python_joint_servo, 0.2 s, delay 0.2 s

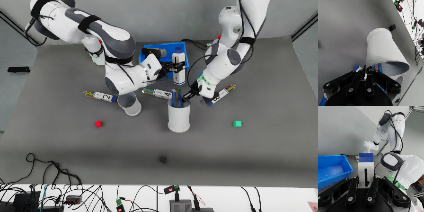R joints 4 37 49 -81 44 113 -129, 395 113 423, -55 75 -37, 56 66 51, 42. L joints -15 6 -17 -126 -28 148 -45, 505 162 223, 13 -40 -91, 53 -74 40, 9. Camera 801 35 941, -34 -4 -94, 0 100 -4
right.servo_j([0.079, 0.643, 0.848, -1.415, 0.765, 1.979, -2.259])
right.gripper.move(0.042)
left.servo_j([-0.261, 0.099, -0.303, -2.205, -0.481, 2.587, -0.785])
left.gripper.move(0.009)

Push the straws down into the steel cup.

right.servo_j([0.220, 0.390, 0.820, -1.687, 0.440, 2.073, -2.203])
right.gripper.move(0.002)
left.servo_j([-0.265, 0.103, -0.302, -2.197, -0.485, 2.584, -0.784])
left.gripper.move(0.000)
